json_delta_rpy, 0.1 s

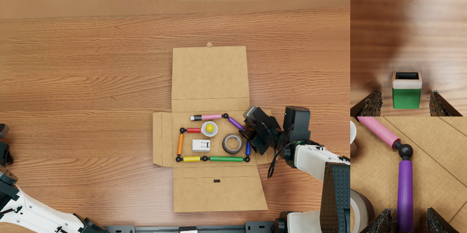R 307 -185 21, 50 52 -69, 74 -67 3, 28. L 228 555 17, -2 -4 -100, -3 -100 4, 38. Camera 20 33 895, 36 0 -93, -3 -100 -1

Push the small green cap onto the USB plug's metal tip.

{"right": {"rotation": {"roll": 0.1, "pitch": -0.1, "yaw": 0.1}}, "left": {"rotation": {"roll": 0.1, "pitch": 0.1, "yaw": -0.2}, "grip": 0.43}}
